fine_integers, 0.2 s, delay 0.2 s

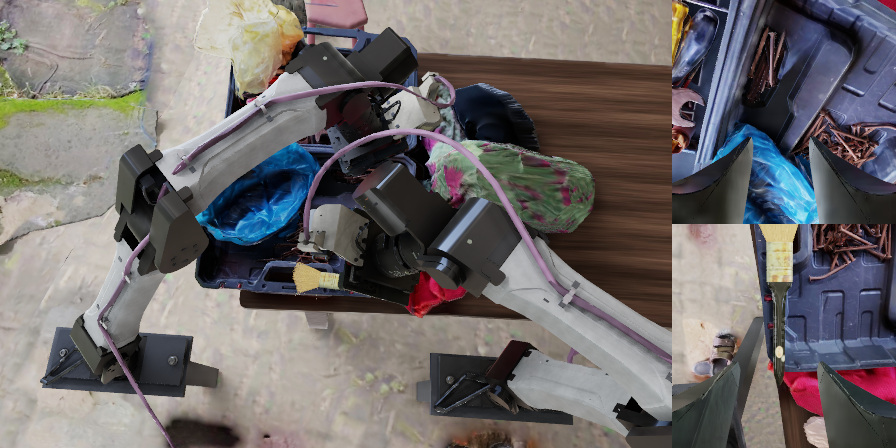R 132 -85 178, 4 46 -88, 100 -9 0, 55. L 324 -49 138, 11 -31 -94, -93 -36 1, 39. Camera -40 -31 884, 32 1 -95, 7 -100 1
13224,-8511,17807,-20491,-18627,-5020,5469,32359,-4909,13836,24070,-16460,4065,3894

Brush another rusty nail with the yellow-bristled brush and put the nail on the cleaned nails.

13225,-8491,17859,-20481,-18623,-5029,5488,32451,-4609,15071,23908,-16358,4392,3978
